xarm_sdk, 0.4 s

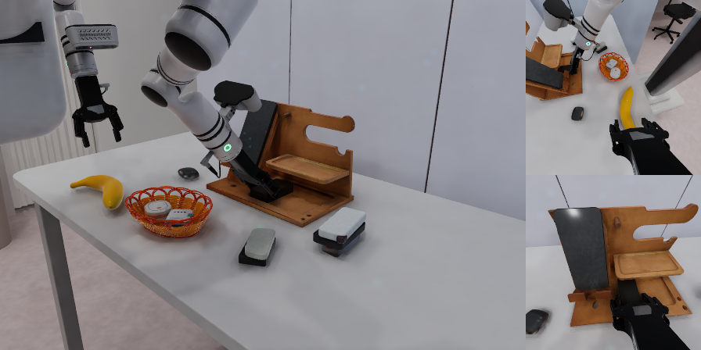R 456 -58 28, 64 -3 -77, -4 -100 0, 61. L 272 246 118, -7 -42 -91, -99 17 0, 61. Camera -152 -612 371, 69 63 -35, 67 -74 0
right.set_servo_cartesian([455.6, -57.5, 27.8, 179.8, -39.9, -2.4])
right.set_gripper_position(833)
left.set_servo_cartesian([271.6, 245.5, 118.0, 179.9, -25.0, -99.7])
left.set_gripper_position(838)

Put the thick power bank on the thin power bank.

right.set_servo_cartesian([455.8, -55.3, 27.4, 180.2, -40.1, -2.3])
right.set_gripper_position(481)
left.set_servo_cartesian([271.5, 245.5, 117.7, 179.9, -25.0, -99.7])
left.set_gripper_position(849)
